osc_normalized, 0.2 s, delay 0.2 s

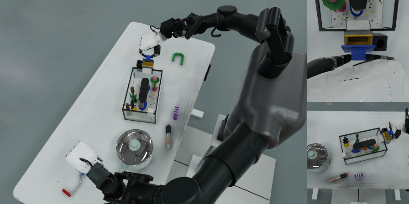R 488 -166 156, -2 14 -99, 96 27 2, 23, tips -30 102 192, -31 160 204, -32 117 142, -51 122 141, -69 129 139. L 473 389 201, 26 -34 -90, 92 -19 34, 46, tips 11 91 200, 12 166 210, 20 115 147, 38 118 146, 56 125 146. Camera 148 525 1002, 21 -46 -86, -91 -41 0

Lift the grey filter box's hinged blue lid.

[0.005, -0.027, -0.002, 0.185, 0.056, -0.007, 1.00, 0.000, 0.000, 0.000, 0.000, 0.000, 0.000, 0.000, 0.000, 0.000, 0.000, 0.000, 0.000, 0.000, 0.000, 0.000, 0.000, 0.000, 0.000, 0.000, 0.000, 0.000, 0.06, 0.000, 0.000, 0.000, 0.000, 0.000, 0.000, 0.000, 0.000, 0.000, 0.000, 0.000, 0.000, 0.000, 0.000, 0.000]
